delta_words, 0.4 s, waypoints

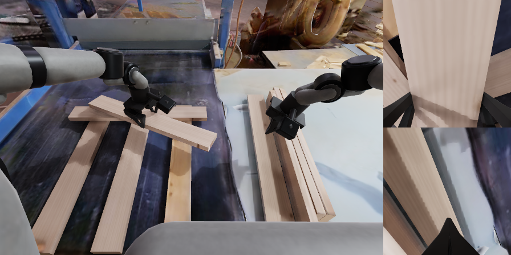R 236 419 399, -34 94 3, -85 -32 42, 0. L -146 436 471, 5 100 2, -45 4 -89, 67. Base. Camera 505, 0 71 70, 100 0 0

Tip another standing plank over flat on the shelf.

R right 9 up 40 away 4 tipaway 1 L left 30 down 10 away 7 tipaway 1 ccw 16 tipleft 1 close 41 B500500501
